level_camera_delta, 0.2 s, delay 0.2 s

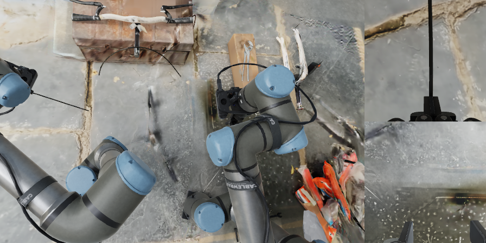R 280 703 180, 0 100 0, -10 0 99, 60. L -440 815 267, 0 100 0, -28 0 -96, 2. Camera 1131, 16 97 20, 99 -16 0

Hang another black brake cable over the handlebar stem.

R502500497500500500499 L507498505500500500498
